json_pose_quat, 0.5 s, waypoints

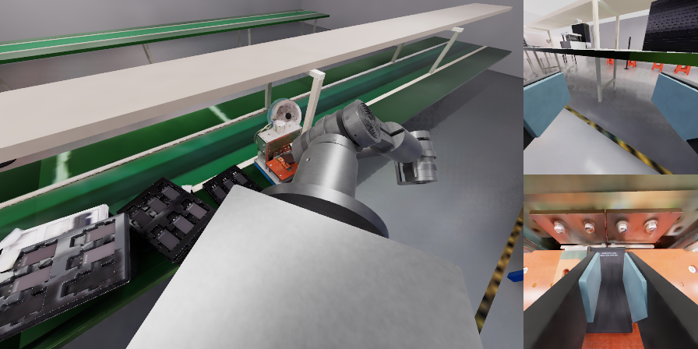R 170 -747 138, 59 -38 -71, -55 -83 -1, 21. L 330 399 -24, 100 0 -2, 0 -100 1, 82. Base. Head -67 50. Camera 38 -57 784, 24 -60 -76, -92 -39 1
{"right": {"position": [0.170, -0.747, 0.138], "rotation": [0.105, 0.885, -0.268, 0.367], "gripper": 0.021}, "left": {"position": [0.330, 0.399, -0.024], "rotation": [0.004, 0.715, 0.004, 0.699], "gripper": 0.082}, "base": [0.000, 0.000, 0.000], "head": [-1.167, 0.877]}

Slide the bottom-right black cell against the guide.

{"right": {"position": [0.166, -0.752, 0.138], "rotation": [0.108, 0.885, -0.266, 0.366], "gripper": 0.020}, "left": {"position": [0.330, 0.399, -0.023], "rotation": [0.005, 0.715, 0.003, 0.699]}, "base": [0.000, 0.000, -0.001], "head": [-1.164, 0.877]}
